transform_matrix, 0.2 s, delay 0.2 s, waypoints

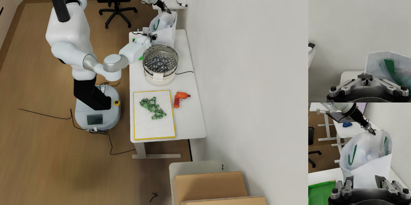R 553 136 347, 31 81 -49, 94 -34 3, 48. L 730 433 301, 73 1 -68, -1 -100 -4, 3. Camera 469 -1011 1415, 4 45 -89, 100 -8 0
right matrix: 0.144 0.940 0.309 0.553 0.472 -0.339 0.814 0.136 0.870 0.029 -0.493 0.347; gripper: 0.048
left matrix: 0.685 -0.014 0.729 0.730 -0.035 -0.999 0.014 0.433 0.728 -0.035 -0.685 0.301; gripper: 0.003

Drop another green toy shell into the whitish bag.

right matrix: 0.148 0.963 0.225 0.533 0.681 -0.264 0.683 0.016 0.717 0.052 -0.695 0.324; gripper: 0.047
left matrix: 0.689 -0.011 0.724 0.730 -0.033 -0.999 0.016 0.433 0.724 -0.035 -0.689 0.301; gripper: 0.000
